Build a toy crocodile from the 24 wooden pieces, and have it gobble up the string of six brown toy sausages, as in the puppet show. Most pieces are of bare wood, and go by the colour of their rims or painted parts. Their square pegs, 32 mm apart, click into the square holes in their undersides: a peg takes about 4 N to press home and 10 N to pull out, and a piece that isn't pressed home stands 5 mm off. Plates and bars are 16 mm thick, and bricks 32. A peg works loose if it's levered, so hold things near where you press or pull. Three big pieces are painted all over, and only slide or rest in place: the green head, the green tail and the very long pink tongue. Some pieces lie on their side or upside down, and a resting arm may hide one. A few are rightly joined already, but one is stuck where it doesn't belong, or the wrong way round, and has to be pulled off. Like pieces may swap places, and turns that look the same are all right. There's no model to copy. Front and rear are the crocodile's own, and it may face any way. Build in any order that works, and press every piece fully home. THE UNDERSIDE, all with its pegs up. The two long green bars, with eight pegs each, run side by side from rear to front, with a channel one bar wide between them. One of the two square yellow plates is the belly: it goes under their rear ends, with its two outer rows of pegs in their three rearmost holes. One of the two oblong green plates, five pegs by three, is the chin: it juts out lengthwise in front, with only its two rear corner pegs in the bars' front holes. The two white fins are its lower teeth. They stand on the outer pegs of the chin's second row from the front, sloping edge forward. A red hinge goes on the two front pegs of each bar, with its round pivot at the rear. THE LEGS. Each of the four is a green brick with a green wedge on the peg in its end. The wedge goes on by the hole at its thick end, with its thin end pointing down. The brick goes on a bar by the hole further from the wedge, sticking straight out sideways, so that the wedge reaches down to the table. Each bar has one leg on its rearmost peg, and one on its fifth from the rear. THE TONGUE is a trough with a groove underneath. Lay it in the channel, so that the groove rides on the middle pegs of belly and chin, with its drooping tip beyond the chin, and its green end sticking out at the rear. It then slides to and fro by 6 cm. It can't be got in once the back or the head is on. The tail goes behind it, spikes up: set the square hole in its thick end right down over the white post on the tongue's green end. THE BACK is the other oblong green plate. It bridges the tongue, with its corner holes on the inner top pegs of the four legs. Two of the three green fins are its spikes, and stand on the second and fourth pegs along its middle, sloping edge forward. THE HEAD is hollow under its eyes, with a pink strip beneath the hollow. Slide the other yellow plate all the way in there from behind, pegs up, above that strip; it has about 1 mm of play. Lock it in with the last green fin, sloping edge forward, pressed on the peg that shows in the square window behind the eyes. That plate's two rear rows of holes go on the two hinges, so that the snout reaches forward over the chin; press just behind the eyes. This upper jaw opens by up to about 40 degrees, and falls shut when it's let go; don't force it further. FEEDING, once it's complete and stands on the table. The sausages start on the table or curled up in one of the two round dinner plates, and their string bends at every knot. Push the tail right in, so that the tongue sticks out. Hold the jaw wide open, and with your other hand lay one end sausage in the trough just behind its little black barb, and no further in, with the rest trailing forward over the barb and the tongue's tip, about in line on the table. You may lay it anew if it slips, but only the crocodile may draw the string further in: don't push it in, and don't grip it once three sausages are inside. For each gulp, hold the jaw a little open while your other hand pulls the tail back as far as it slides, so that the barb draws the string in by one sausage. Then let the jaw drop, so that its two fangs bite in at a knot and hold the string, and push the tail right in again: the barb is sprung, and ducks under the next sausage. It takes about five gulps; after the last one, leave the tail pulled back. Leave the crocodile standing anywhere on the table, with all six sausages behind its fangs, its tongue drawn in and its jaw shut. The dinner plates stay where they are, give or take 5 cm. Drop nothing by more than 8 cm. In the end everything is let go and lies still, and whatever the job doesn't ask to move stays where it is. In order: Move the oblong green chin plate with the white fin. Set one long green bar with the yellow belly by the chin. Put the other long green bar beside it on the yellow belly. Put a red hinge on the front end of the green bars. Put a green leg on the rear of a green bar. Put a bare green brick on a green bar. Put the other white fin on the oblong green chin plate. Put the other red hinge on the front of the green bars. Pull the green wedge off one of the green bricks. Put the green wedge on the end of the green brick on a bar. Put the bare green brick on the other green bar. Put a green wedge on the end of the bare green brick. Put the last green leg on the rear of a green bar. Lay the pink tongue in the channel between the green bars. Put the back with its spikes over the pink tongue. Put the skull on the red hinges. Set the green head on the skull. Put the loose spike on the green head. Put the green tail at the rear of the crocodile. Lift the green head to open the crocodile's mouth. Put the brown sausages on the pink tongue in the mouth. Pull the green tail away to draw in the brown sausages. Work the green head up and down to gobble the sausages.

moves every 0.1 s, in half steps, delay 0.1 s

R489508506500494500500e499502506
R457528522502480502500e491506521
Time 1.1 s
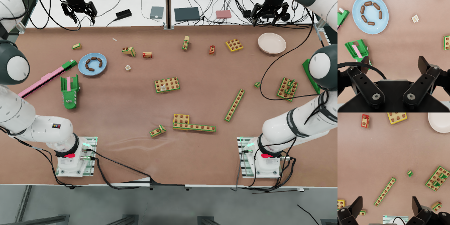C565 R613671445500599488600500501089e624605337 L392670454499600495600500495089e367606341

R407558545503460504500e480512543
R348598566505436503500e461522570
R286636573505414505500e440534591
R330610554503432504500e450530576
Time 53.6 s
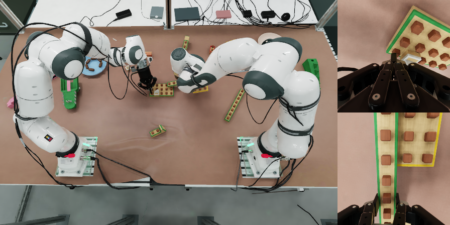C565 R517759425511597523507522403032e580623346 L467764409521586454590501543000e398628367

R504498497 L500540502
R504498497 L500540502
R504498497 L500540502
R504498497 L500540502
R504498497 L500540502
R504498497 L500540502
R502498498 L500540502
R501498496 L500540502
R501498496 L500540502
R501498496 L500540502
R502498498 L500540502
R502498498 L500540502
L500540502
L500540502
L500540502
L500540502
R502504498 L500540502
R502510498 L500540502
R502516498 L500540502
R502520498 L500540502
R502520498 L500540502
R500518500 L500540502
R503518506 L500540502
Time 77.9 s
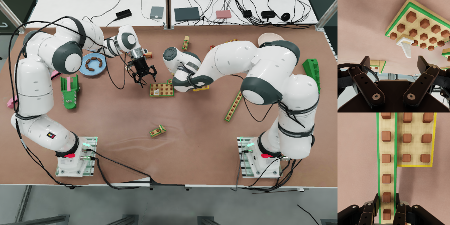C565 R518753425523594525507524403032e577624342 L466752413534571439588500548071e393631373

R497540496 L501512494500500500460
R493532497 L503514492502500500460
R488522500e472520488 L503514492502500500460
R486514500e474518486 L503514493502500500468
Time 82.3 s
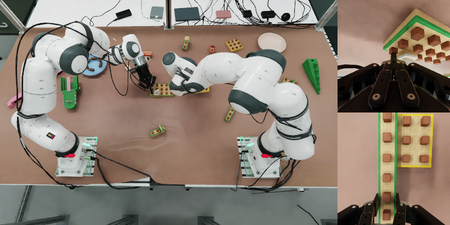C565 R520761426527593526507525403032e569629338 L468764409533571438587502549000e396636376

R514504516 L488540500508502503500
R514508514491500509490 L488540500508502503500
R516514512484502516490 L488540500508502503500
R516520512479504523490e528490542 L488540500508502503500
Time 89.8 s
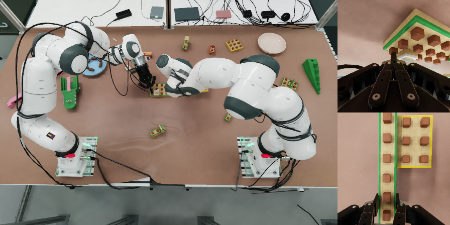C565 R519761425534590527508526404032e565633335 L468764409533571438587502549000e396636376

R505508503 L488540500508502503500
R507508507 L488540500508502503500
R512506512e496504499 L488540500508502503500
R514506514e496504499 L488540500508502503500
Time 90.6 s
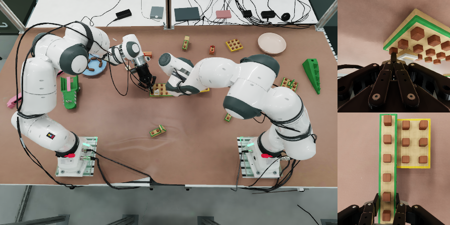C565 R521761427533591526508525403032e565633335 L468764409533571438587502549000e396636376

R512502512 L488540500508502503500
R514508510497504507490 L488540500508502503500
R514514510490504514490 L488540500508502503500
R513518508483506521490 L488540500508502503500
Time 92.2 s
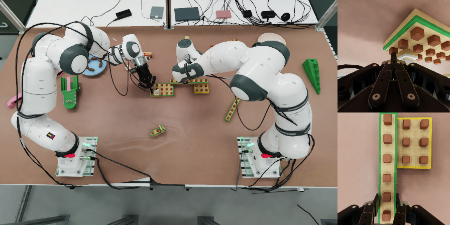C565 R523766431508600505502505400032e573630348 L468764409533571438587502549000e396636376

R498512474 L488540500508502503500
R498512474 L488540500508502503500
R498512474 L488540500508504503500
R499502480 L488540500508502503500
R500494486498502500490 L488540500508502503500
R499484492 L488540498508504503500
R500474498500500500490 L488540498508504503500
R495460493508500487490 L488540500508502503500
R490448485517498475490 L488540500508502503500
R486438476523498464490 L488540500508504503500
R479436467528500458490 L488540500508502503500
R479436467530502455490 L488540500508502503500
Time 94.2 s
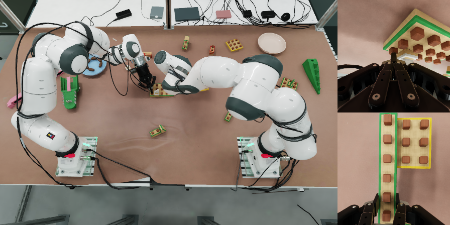C565 R519754424537589525509524403032e566631333 L468764409533571438587502549000e396636376

R501494508505502495490 L488540500508504503500
L488540500508502503500
L488540500508502503500
L488540498508502503500
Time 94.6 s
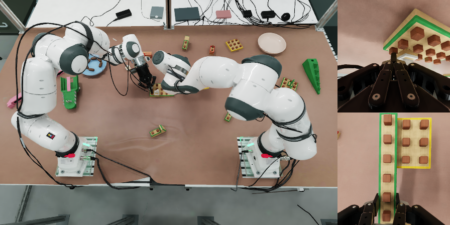C565 R519753426539588527508526404032e565632333 L468764409533571438587502549000e396636376

L488540498508504503500
L488540500508502503500
L488540500508502503500
L488540500508502503500
L488540500508504503500
R498508498 L488540498508504503500
R498514498 L488540500508502503500
R498518498 L488540500508502503500
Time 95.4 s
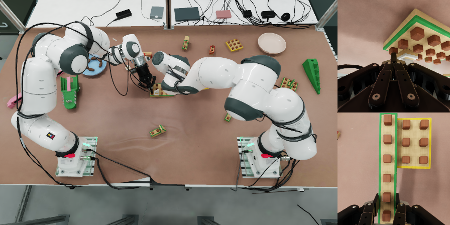C565 R519754425540588527508526404032e565632334 L468764409533571438587502549000e396636376

R498522500 L488540498508504503500
R496524503 L488540500508502503500
R496526503 L488540498508502503500
R495524505e483520494 L488540500508502503500
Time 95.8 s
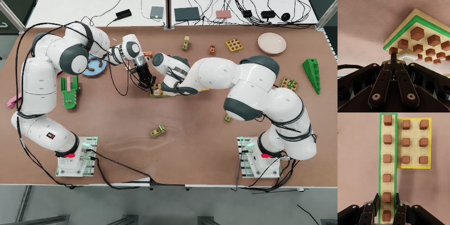C565 R520756424541587526508525404032e564633334 L468764409533571438587502549000e396636376

R493520505e485516492 L488540498508504503500
R491514505 L488540498508504503500
R490508503 L488540500508502503500
R490506503 L488540500508502503500
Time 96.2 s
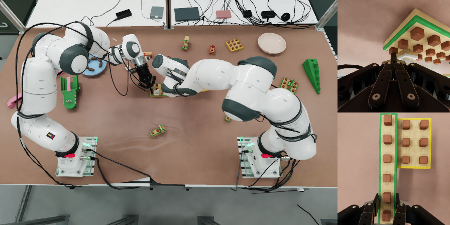C565 R520758425541587527509526404032e563634334 L468764409533571438587502549000e396636376

R490504503 L488540498508504503500
R492504503 L488540500508504503500
R494504501 L488540500508502503500
R496504499 L488540500508502503500
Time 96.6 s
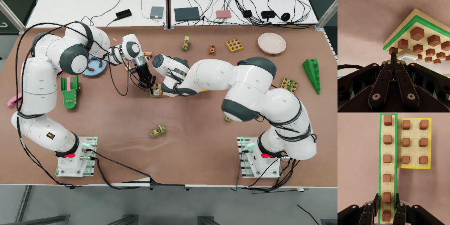C565 R519758426540588527507526404032e563635334 L468764409533571438587502549000e396636376

R497504496 L488540500508504503500
R499502496 L488540500508502503500
L488540500508502503500
L488540500508502503500
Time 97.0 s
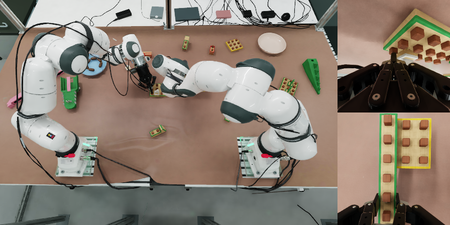C565 R518758425539588527508526404032e562635333 L468764409533571438587502549000e396636376

L488540500508502503500
L488540500508502503500
R502506498 L488540498508502503500
R502512498 L488540498508504503500
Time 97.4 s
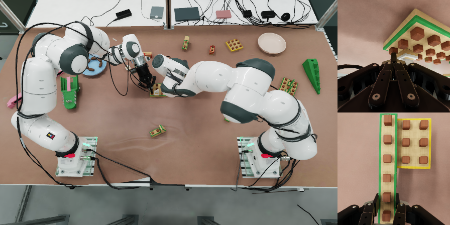C565 R518758425539588527508526404032e562635333 L468764409533571438587502549000e396636376

R504518497 L488540500508504503500
R504524497 L488540500508502503500
R504520497 L488540498508502503500
R501514496 L488540500508504503500
R504510499 L488540500508504503500
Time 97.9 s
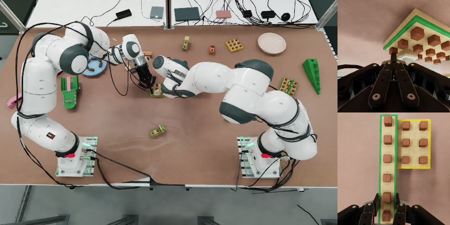C565 R519760426540588528509526404032e561636333 L468764409533571438587502549000e396636376

R507508503 L488540498508502503500
R511508507 L488540500508502503500
R514506510 L488540498508504503500
R518506514e499504504 L488540498508504503500
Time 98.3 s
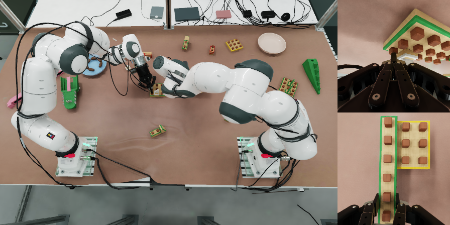C565 R519761426539588528509526404032e561636333 L468764409533571438587502549000e396636376

R518506516e499504504 L488540500508502503500
R518506516 L488540500508502503500
R518504516 L488540498508504503500
R516504512 L488540498508504503500
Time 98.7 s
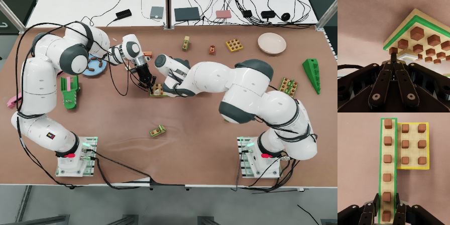C565 R521761427539588527509525404032e561637333 L468764409533571438587502549000e396636376

R514502510 L488540498508504503500
R511508508495502505490 L488540498508504503500
R513514506488504514490 L488540498508504503500
R513520506481506521490 L488540498508504503500
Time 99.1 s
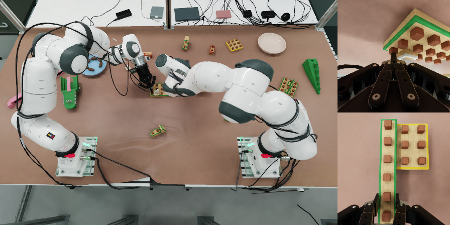C565 R521762428537589525508524403032e562636334 L468764409533571438587502549000e396636376

R513522504477506525490 L488540498508504503500
R510518501476506528490 L488540498508504503500
R507512495474506530490 L488540498508504503500
R504510487479504523490 L488540498508504503500
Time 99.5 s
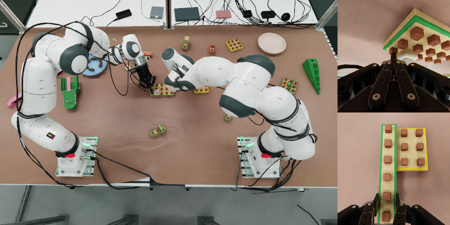C565 R523765430528595515504515401032e564636339 L468764409533571438587502549000e396636376

R501514480479504523490 L488540498508504503500
R498518474479504525490 L488540498508504503500
R496518472483502521490 L488540498508504503500
R498516472488504516490 L488540498508504503500
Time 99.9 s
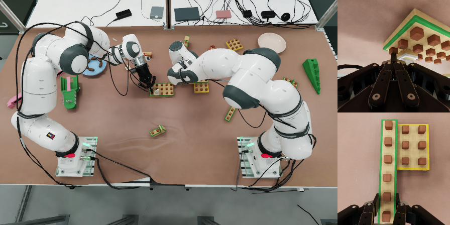C565 R523766431518598507503507400032e567634344 L468764409533571438587502549000e396636376

R498514472491504509490 L488540498508504503500
R498514472493504507490 L488540498508504503500
R498512472495504505490 L488540498508504503500
R498512472495504505490 L488540498508504503500
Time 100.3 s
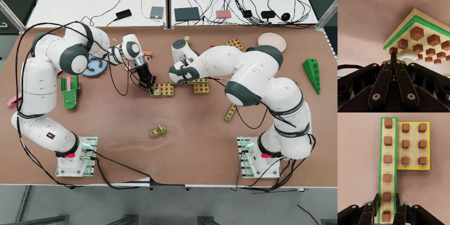C565 R523766431516599506503506400032e568633345 L468764409533571438587502549000e396636376

R498512472495504505490 L488540498508504503500
R498512472495504505490 L488540498508504503500
R498512470495504505490 L488540498508504503500
R499504478494504503490 L488540498508504503500
R500494484496502503490 L488540498508504503500
R499484490498502500490 L488540498508504503500
R499476496500500500490 L488540498508504503500
R495462491508500489490 L488540498508504503500
R492448485515500478490 L488540498508504503500
R486438476523500464490 L488540498508504503500
R483434466526502458490 L488540498508504503500
R481436466530502453490 L488540498508504503500
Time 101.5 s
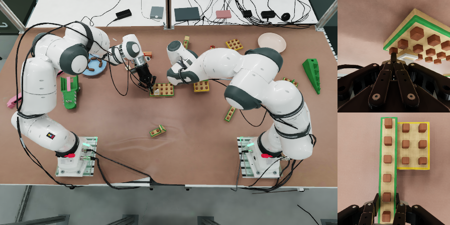C565 R521760429527595514506513401032e567633340 L468764409533571438587502549000e396636376

R484442476534502453490 L488540498508504503500
R493462495527502464490 L488540498508504503500
R501478510521502475490 L488540498508504503500
R511488523514504484490 L488540498508504503500
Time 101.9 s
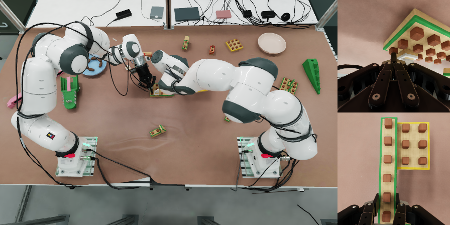C565 R517754422541588524510521403032e563634332 L468764409533571438587502549000e396636376

R518488528510504488490 L488540498508504503500
R518486524509504491490 L488540498508504503500
R513486518507504491490 L488540498508504503500
R508488511505504493490 L488540498508504503500
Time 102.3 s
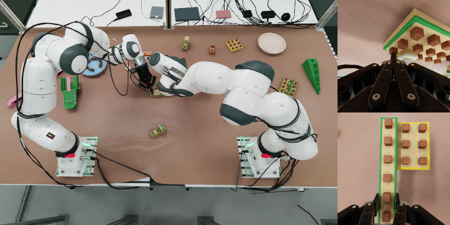C565 R519754425544586526510524403032e561636331 L468764409533571438587502549000e396636376

R503494506 L488540498508504503500
L488540498508504503500
R498506498 L488540498508504503500
R498506498 L488540498508504503500
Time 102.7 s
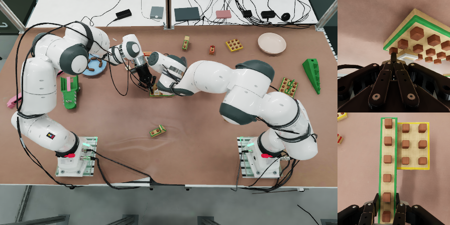C565 R519752426546585527509525404032e561636332 L468764409533571438587502549000e396636376

R500504498 L488540498508504503500
L488540498508504503500
L488540498508504503500
L488540498508504503500
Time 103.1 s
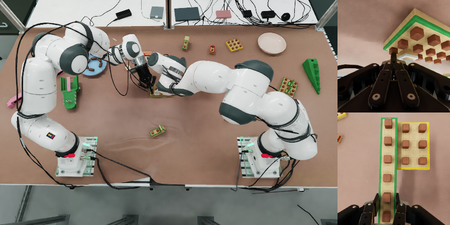C565 R519753426546585527509525404032e561636332 L468763409534571438587502549000e395636376

L488540498508504503500
L492518499504502501500
L496496501502500500500
L492470511
L487442522
L457420524500500500540
L426406521500500502540
L393406511501500504540
L372412498503500506540
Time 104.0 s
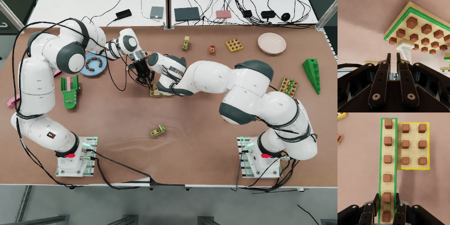C565 R519753426546585527509525404032e561636332 L464752414536568437587501550025e392632375

L359420486505502505540
L353426474507504505540
L387448472507506505539
L423470471507506505527
